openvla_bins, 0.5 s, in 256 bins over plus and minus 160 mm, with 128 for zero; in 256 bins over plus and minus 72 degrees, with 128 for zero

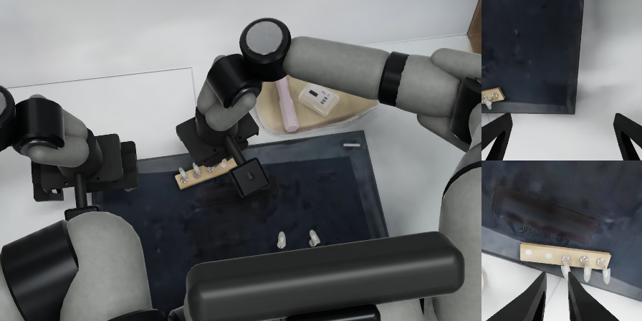R -32 -5 1102, 1 44 90, -87 45 -22, 18. L -204 39 1016, 1 43 90, -99 14 -6, 89. Camera 1060, 0 -44 -90

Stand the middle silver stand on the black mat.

121 126 142 128 126 125 54 128 128 128 128 128 128 253
